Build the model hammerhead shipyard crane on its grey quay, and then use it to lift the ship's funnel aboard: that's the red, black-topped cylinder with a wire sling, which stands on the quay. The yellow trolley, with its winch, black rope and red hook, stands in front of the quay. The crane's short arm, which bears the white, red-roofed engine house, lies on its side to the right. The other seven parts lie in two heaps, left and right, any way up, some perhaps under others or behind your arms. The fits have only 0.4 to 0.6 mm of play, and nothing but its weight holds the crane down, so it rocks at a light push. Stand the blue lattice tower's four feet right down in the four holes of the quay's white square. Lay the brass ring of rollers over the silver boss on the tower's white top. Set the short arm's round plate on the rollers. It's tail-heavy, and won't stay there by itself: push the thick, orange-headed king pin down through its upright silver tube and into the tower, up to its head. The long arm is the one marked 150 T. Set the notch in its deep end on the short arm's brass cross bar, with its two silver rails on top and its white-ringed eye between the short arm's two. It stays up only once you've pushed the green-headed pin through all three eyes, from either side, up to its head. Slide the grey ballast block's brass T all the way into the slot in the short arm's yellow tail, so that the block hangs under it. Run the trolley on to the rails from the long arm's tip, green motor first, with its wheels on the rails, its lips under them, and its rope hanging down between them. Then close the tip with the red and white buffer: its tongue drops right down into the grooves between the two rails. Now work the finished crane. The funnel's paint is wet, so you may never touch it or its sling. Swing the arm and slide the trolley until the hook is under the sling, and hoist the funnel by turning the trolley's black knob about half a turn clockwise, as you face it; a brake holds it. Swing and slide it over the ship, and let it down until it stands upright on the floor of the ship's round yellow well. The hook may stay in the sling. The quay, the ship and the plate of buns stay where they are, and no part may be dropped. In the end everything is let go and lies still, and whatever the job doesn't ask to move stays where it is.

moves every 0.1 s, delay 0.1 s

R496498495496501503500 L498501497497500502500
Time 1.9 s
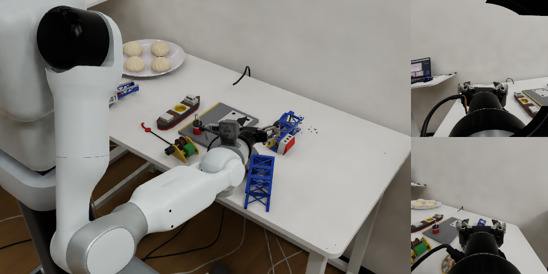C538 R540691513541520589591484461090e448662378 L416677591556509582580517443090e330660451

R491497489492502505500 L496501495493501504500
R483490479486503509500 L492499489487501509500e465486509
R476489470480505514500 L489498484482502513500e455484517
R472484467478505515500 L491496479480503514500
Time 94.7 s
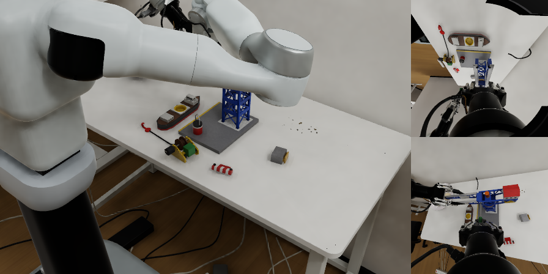C538 R505681550500590544578527444013e535608432 L503680580562565456558500581049e377609579

R503499504e502490505
R504499504
R504499505
R504500506
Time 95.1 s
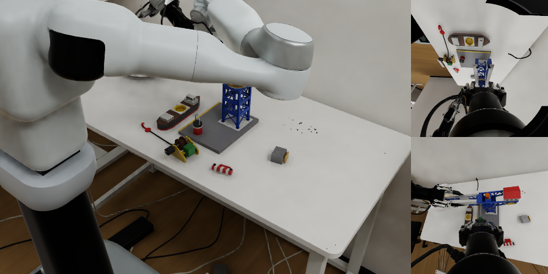C538 R506681552500590544578527444013e535607433 L503680580562565456558500581049e377609579

R503499504
R501499501
hold
hold
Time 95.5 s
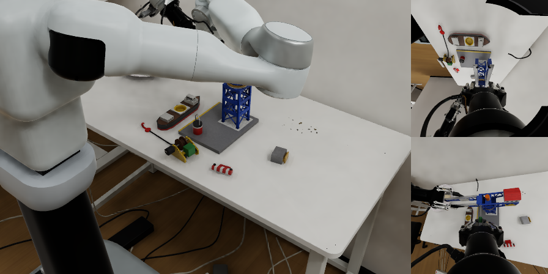C538 R506681553500590543579527444013e535607435 L503680580562565456558500581049e377609579

R503499504
R506500508
R508500510
R507500509
R504499506e501494506
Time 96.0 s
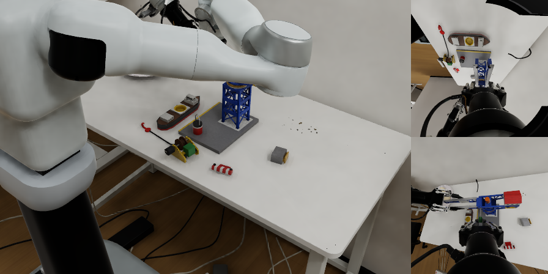C538 R509681555500590543578527444013e535606436 L503680580562565456558500581049e377609579

R502499502e501494504
hold
hold
hold
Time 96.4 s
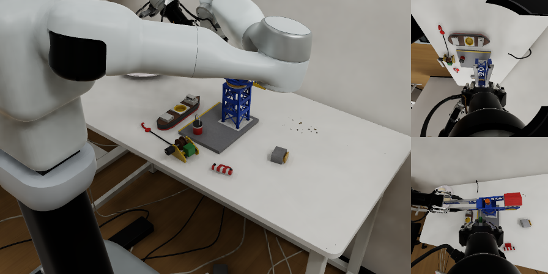C538 R509681556500590543579527444013e535605438 L503680580562565456558500581049e377609579

R503500504
R506500508
R507500510
R506500509
R505500508e500491509
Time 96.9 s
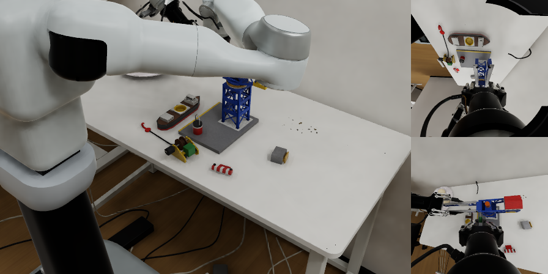C538 R511681560500590544578527444013e535604440 L503680580562565456558500581049e377609579

R505500507e501489508
R504499504
hold
hold
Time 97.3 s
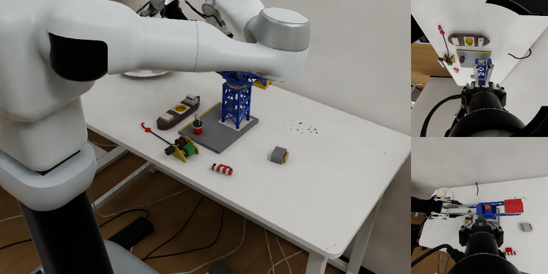C538 R512681561500590544579527444013e535602441 L503680580562565456558500581049e377609579

hold
R501500501
R502500503
R503500504
R503500504
R501500502e500492504
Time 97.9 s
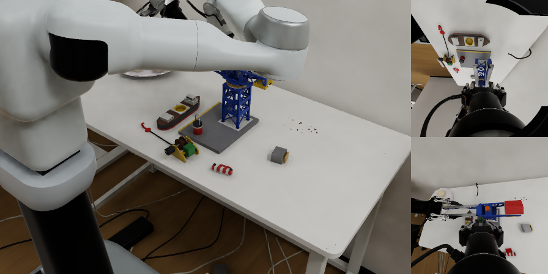C538 R513681562500590544579527444013e535602442 L503680580562565456558500581049e377609579

Re500492503
hold
hold
hold
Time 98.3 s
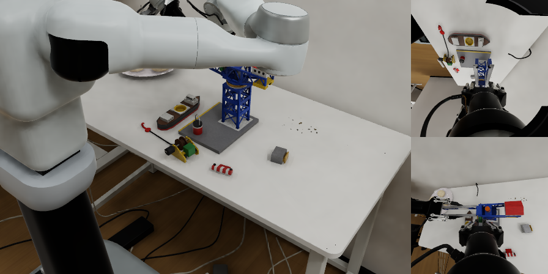C538 R513681562500590543579527444013e535600443 L503680580562565456558500581049e377609579

hold
R500500500500500500514 L500500500500500500516
R500500500500500500514 L500500500500500500516
R500500500500500500510 L500500500500500500513
hold
